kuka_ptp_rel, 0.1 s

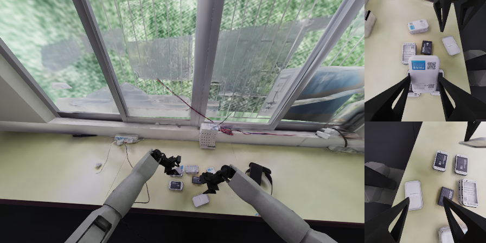R joints -13 -33 40 88 14 -8 65, 463 -68 105, -7 62 -78, 98 17 5, 73. L joints 21 26 -33 -73 -13 8 72, 563 95 127, -6 -66 -75, -100 5 3, 59. Torso joints -131. Base. Camera 156 59 905, 77 1 -64, 0 -100 0

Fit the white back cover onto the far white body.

R: PTP_REL {A1 -0.79, A2 -0.40, A3 1.84, A4 1.00, A5 3.17, A6 -2.74, A7 0.52}
R: GRIP(74.4)
L: PTP_REL {A1 1.56, A2 0.00, A3 -1.85, A4 0.76, A5 -2.58, A6 1.68, A7 0.00}
L: GRIP(51.8)
